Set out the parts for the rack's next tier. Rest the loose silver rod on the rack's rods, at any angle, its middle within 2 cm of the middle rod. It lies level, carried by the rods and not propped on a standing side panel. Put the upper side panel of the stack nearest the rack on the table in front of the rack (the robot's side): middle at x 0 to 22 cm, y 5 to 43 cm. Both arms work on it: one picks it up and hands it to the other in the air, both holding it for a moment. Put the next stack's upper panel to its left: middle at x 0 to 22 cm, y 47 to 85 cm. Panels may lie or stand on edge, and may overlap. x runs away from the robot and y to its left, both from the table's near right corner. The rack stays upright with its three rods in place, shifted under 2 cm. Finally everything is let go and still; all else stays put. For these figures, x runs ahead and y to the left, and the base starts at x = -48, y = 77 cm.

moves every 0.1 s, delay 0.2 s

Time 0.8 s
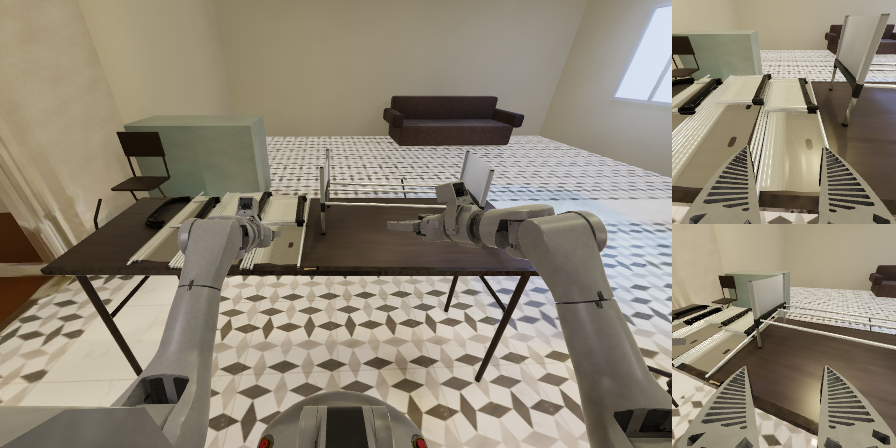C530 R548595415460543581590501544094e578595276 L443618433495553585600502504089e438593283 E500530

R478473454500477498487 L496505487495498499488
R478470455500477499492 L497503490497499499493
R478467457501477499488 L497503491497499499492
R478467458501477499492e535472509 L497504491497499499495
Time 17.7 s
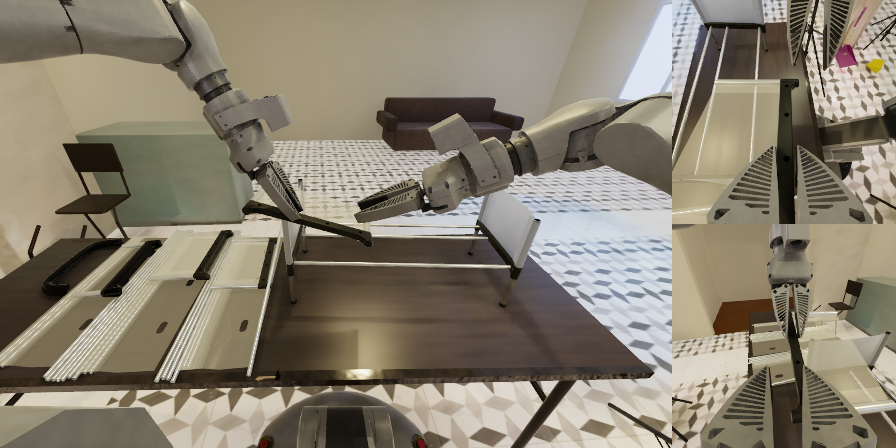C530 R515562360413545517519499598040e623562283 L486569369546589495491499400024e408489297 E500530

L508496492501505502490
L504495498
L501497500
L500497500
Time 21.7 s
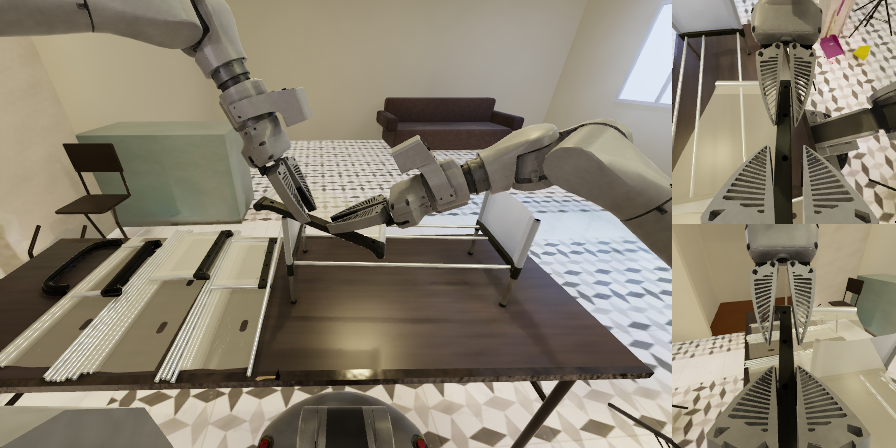C530 R502571363413545518520500598024e615568287 L491567364543590492480501402042e412483298 E500530

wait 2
L496494501
L492486501500499499500
R506505494 L484478512502494498500
R513509489500501499490 L476479521502490497500e494490486
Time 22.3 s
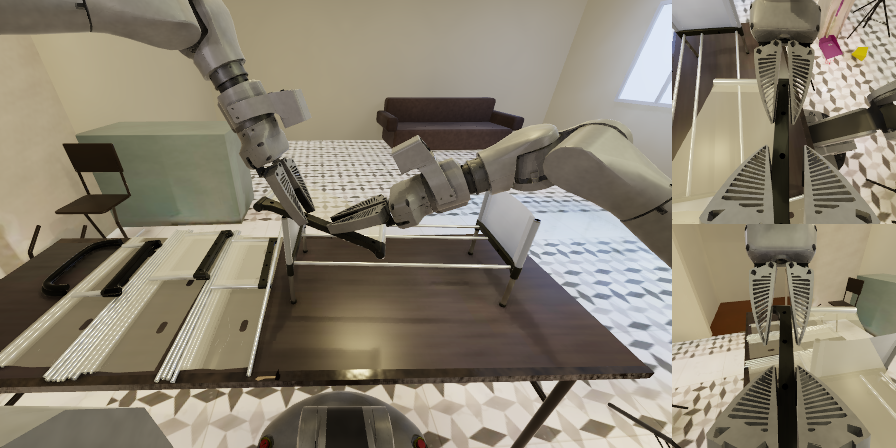C530 R502571362413545518520500598024e616568286 L490566364543590491481499402043e412482297 E500530

R522516481 L470491531502484494500
R529523477500502498490 L469498539504481493500
R531528474498502498490 L466505539502478493500
R530529474498502498490 L466507538501478493500
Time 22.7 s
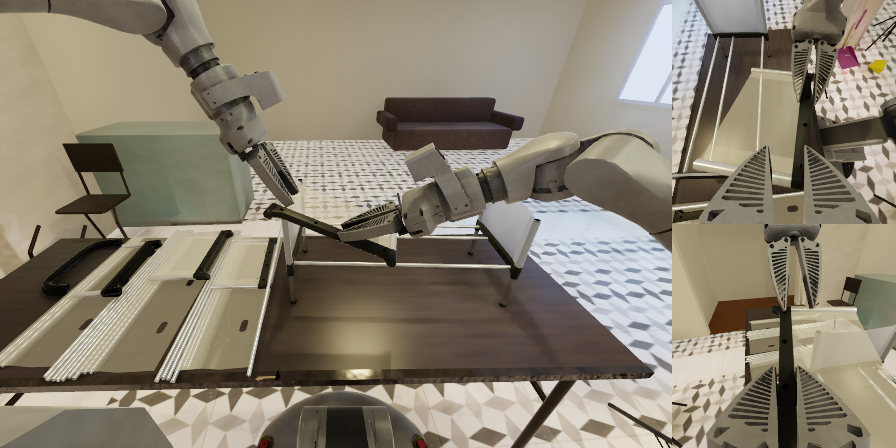C530 R509574358413546520522499598024e621568278 L481561373549587501497503400043e409480292 E500530

R527528475498501498490 L466508538501479492500
R524528474497501498490 L466509537501479492500
R525527475498501498490e503508462 L464511537501478493500
R526530475498501497490e499512462 L464513536501478494500
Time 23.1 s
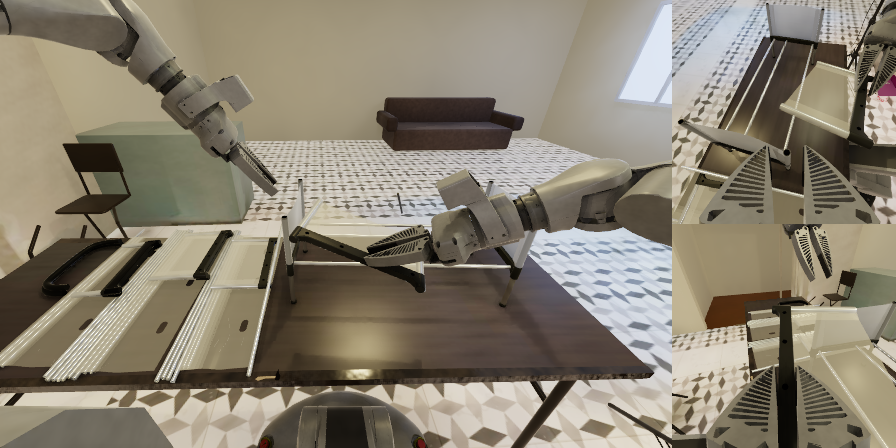C530 R521582350415548522525499597024e629567261 L468562389555581520527505404043e403485290 E500530

R530532475497501497490 L463518533501478494500
R536534476497501497490 L461522531500479495500
R541539478497501496490 L459529528500479496500
R544541480496502494490 L459532527501478496500
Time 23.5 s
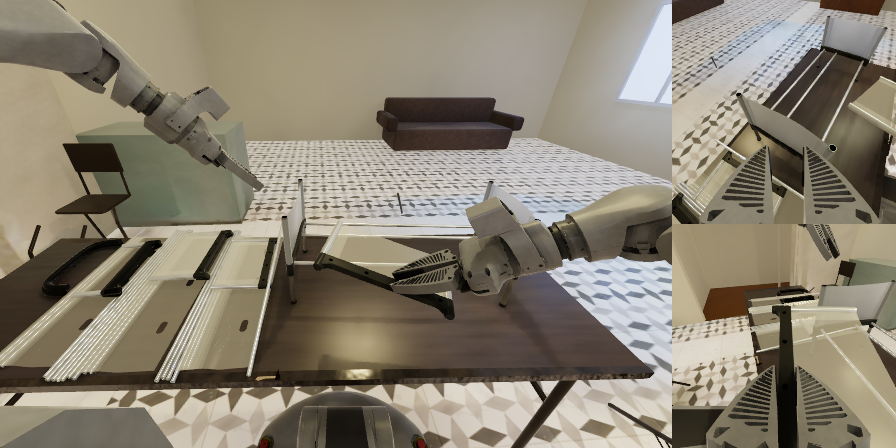C530 R534592342418552523526498596024e630569247 L454567404553575539556504417043e399491288 E500530

R546542485496501493490 L459538522500478497500
R547542488497500492490 L459542519499479498500
R549540494498500492490e507485486 L460545515499481499500
R548539496498500493490e509482491 L461546513499482500500
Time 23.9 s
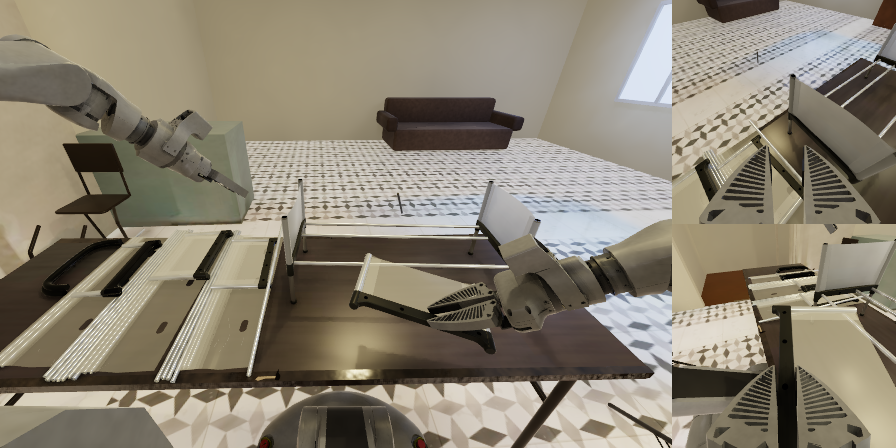C530 R552608335424561522527500596024e629569235 L437578416543571556579501438043e395497287 E500530

R549540501498500493490 L462546512499482500500
R549539505498500495490 L462546512499482500500
R547535513 L462547512500482500500
R546530522e504495524 L463548512500482500500e502525510
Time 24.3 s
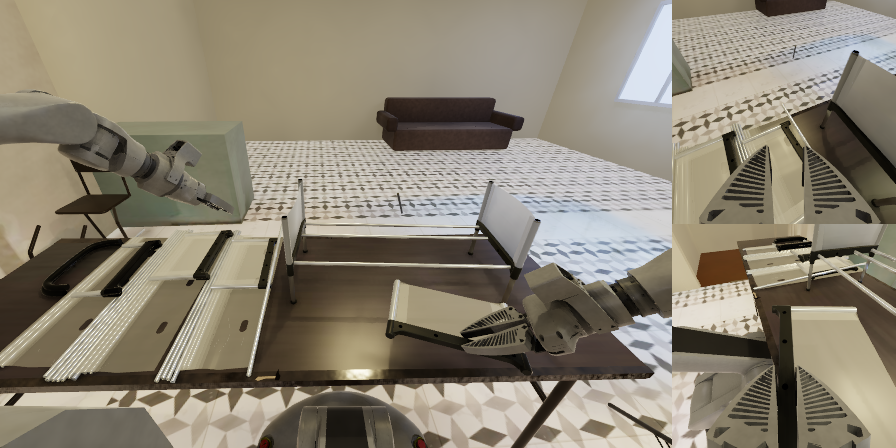C530 R572625334430568520528501596024e632565233 L422595422527571565592500461043e394504288 E500530

R540524524503500498490e503497525 L464548510499483500500
R535518524504500498490 L464552507498483500500
R519514518503500500490 L470543508499486501500
R508512514503500500490 L476534508499488501500
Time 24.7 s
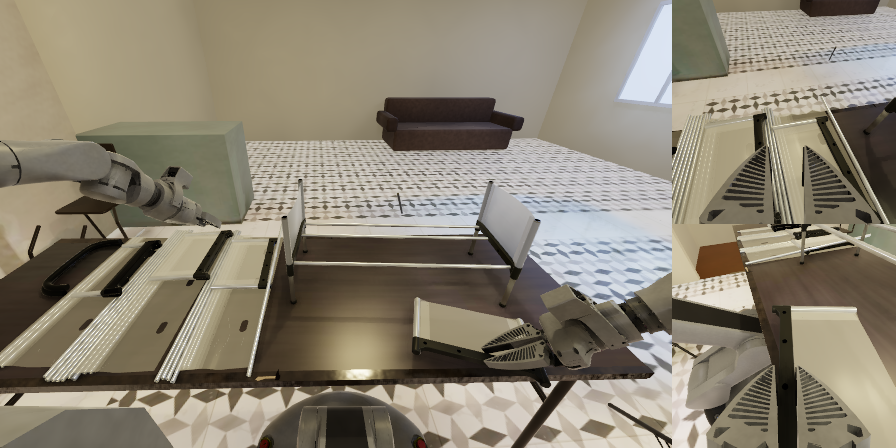C530 R588641338431570518527503596024e632565240 L406612428510571570599500487043e395512292 E500530

R501509509 L484524506500492500500
R500507505e500499503 L490517504500495500500
R500503504e502496501 L495509502
R502498503 L499504501
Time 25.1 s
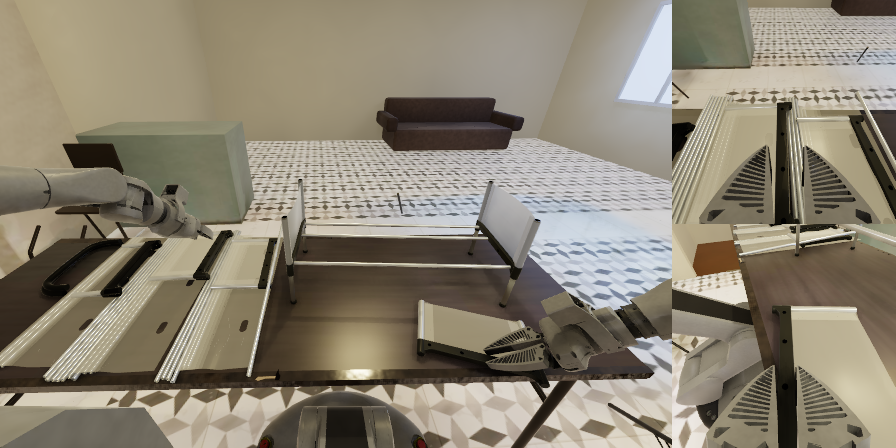C530 R591647341431569519528501596024e630568245 L397623431499571570600500502043e398518297 E500530

R501498503
R500498503
R500498503
R500498503
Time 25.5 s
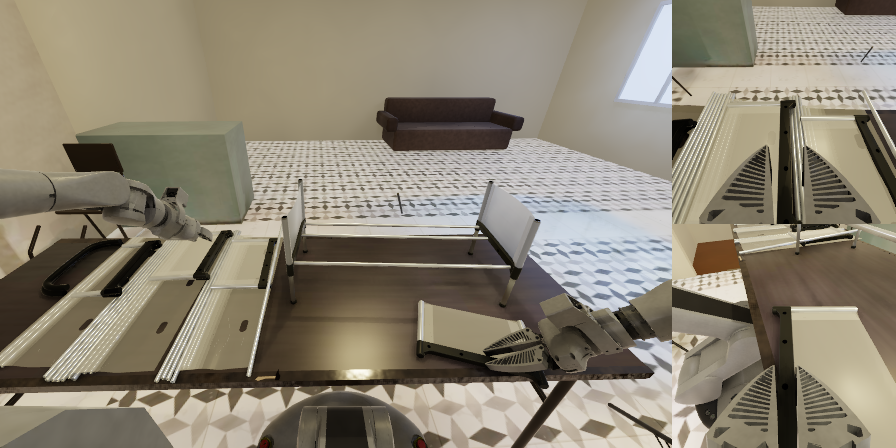C530 R591647342431570519527501596024e631567245 L396625431498572570600500503043e399519298 E500530

R500498503
R500498503
R500498503
R500498502
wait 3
R500499501500501500519
R500499501500501500519
R500501498500500500517
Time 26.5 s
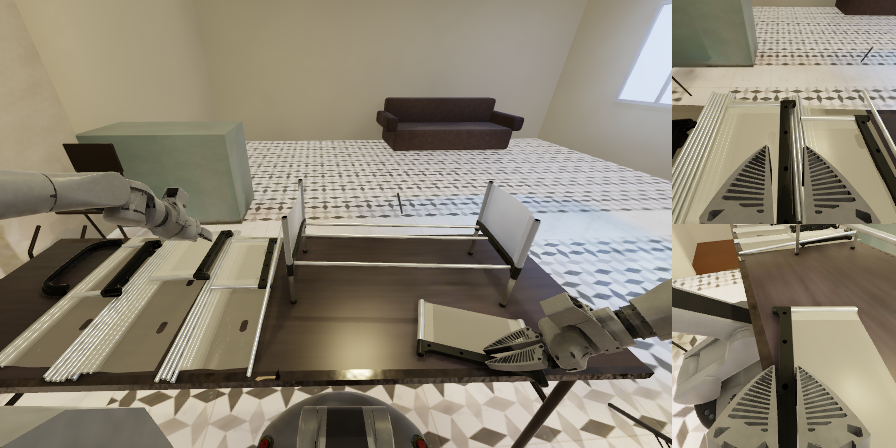C530 R591647342431569520527500596025e631567245 L396625431498572570600500503043e399519298 E500530

R500502498
hold
hold
hold
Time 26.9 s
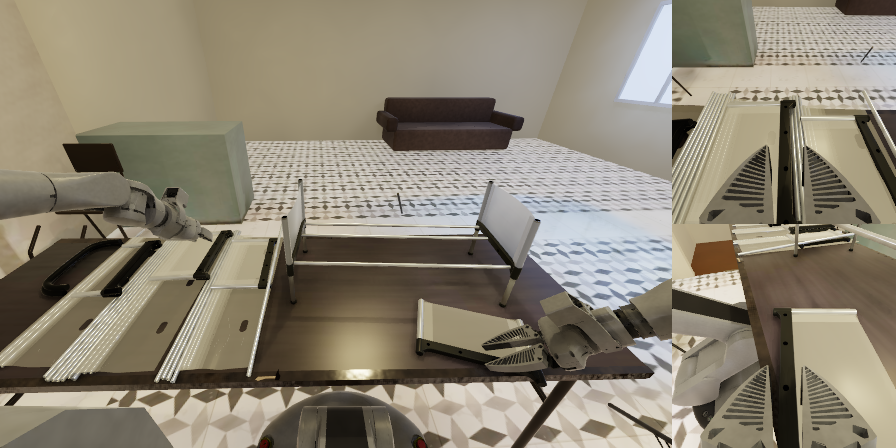C530 R591646343431569520528500596040e631567245 L396625431498572570600500503043e400519299 E500530

R502496498 L500508505
R502490498 L499516510
R503483497 L501526514500500500492
R504480495 L501532517499500500492
R504481493 L503531511499500500495
R503484492 L504527505
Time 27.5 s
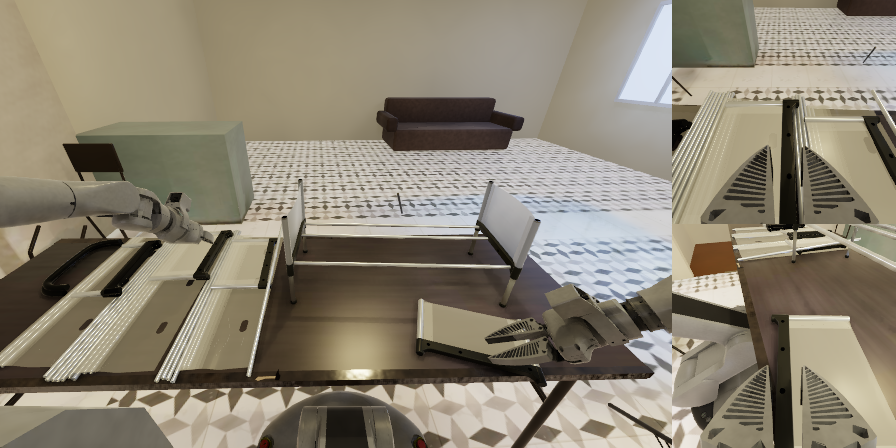C530 R592640344431569522528498596040e632564244 L395632436497571570600500504037e405524304 E500530

R502490493 L503520501
R501494493 L502515500
R501497495 L502508500
R500501496 L502503499
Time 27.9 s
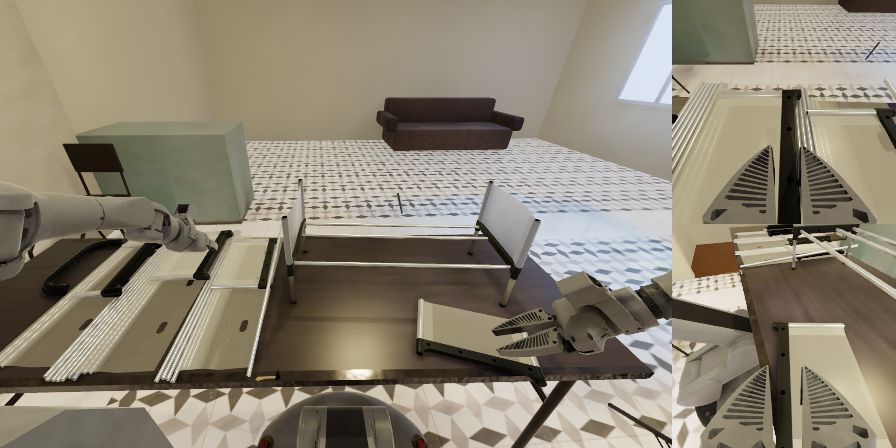C530 R594633343431569521528499596040e634560243 L395641438497572570600501504035e412530310 E500530

R499501497 L502501499500500499466
R500501497 L502501499500500499466
R500500498 L501502498499500500477
R500500498 L501502498499501500477
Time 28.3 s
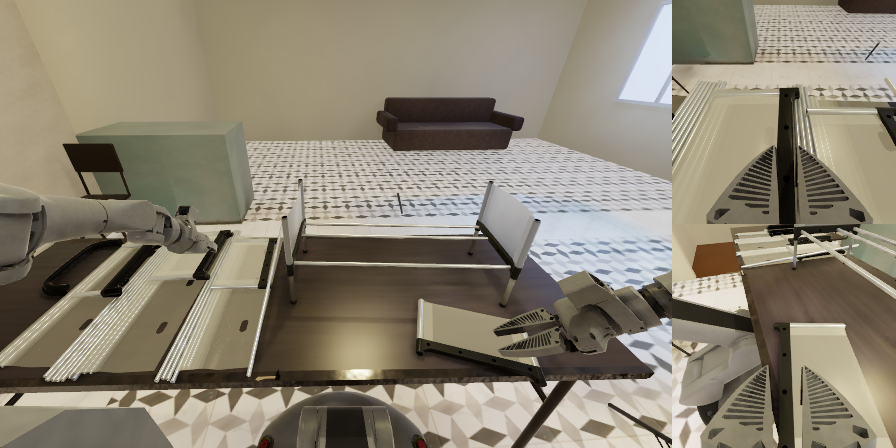C530 R594633342431569521528499596040e634559243 L395642439497571570600500504025e413531310 E500530

L501501498499501500477
L501502498
L501502498
L501502497
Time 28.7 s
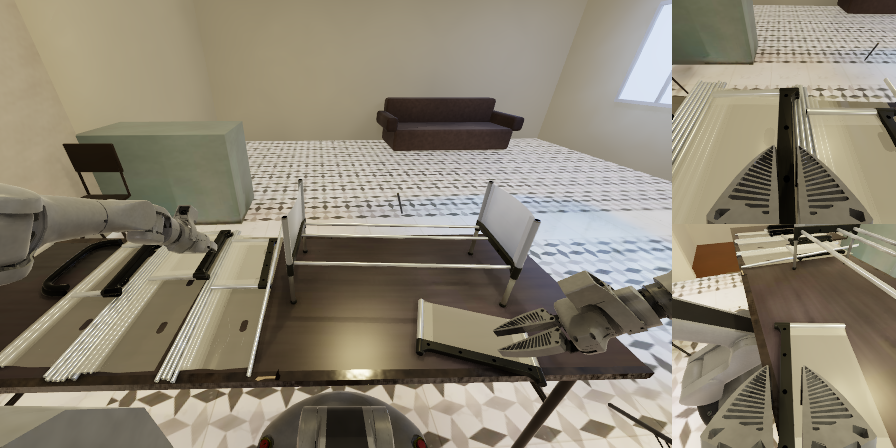C530 R594633342431569520528499596040e634559243 L395642439497571570600500504025e413531310 E500530

L501502497
L501502497
L500502498
L500501498
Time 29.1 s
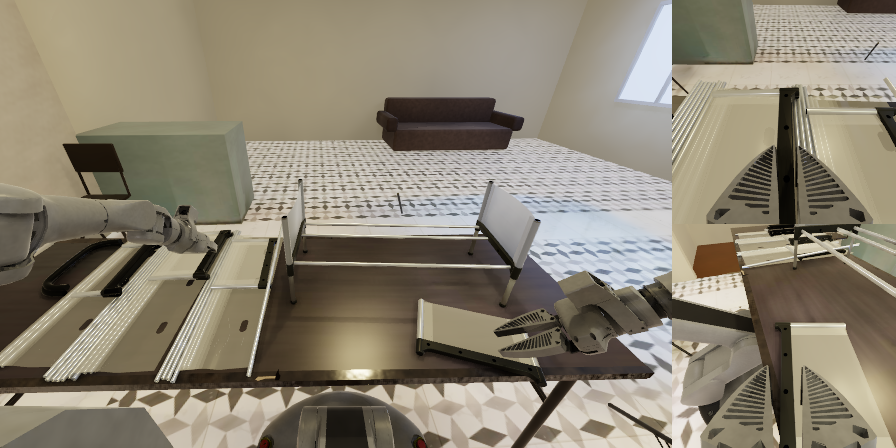C530 R594633342431569520528500596040e634559243 L395642439497571570600500504025e413531310 E500530

L501502498
L501502498
L501502497
L500502497
L500501498
L500501498
L501492497
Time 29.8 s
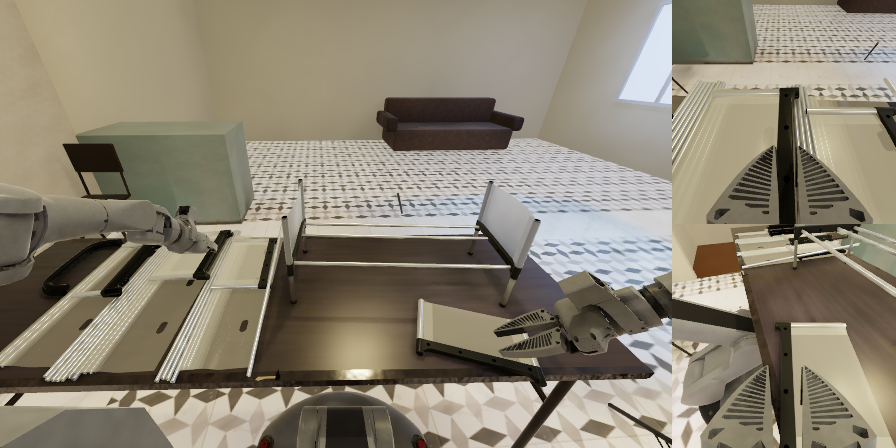C530 R594633342431569520528500596040e634559243 L395642439497571570600500504025e412531310 E500530

L501482496
L503466494500502500490
L506455492500504500490
L515447488501510500490
L523444485501515500490
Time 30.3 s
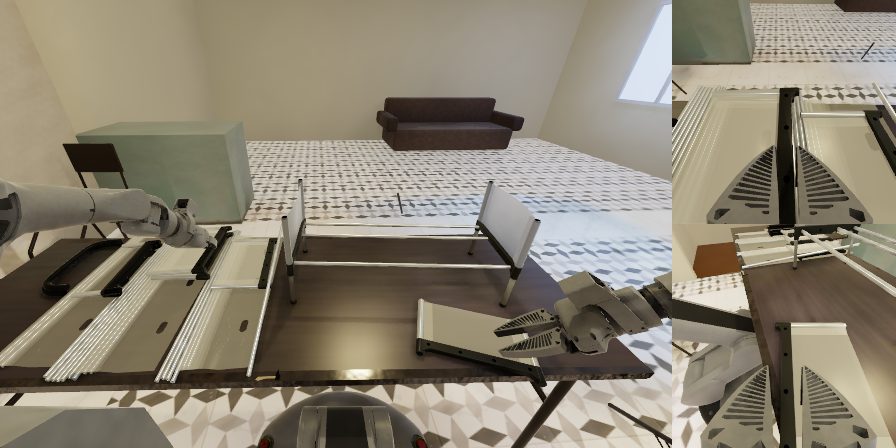C530 R594633342431569520528500596040e634559243 L398634437499572569600500501025e407525306 E500530

L529444482500518500490
L530444482500519500490
L531444482501519500490e484481476
L531444481501518500490e487484478
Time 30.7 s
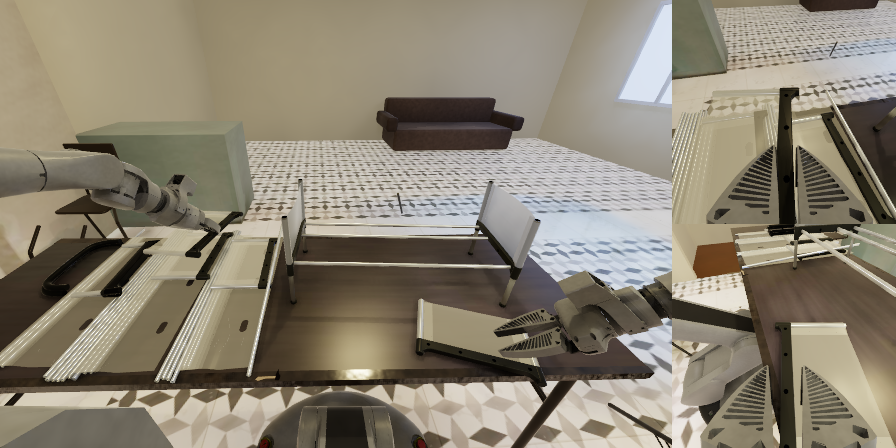C530 R594633342431569520528500596040e634559243 L409614430514572568598500479025e398513297 E500530

L531452477499518500490
L532449479499519500490
L533444482501519500490
L533445481501519500490
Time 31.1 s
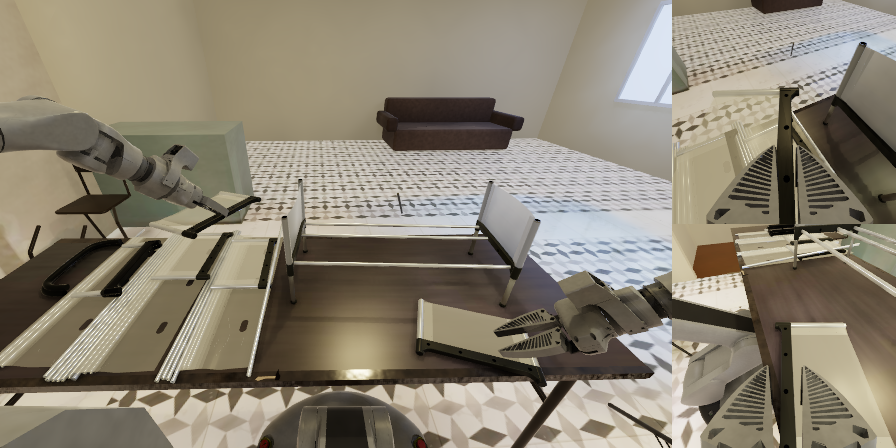C530 R594633342431569520528500596040e634559243 L422593422532572561588500453025e395506289 E500530

L536451476500519500490
L538456472500518500490
L542467466500517500490e496494489
L543475461500517500490
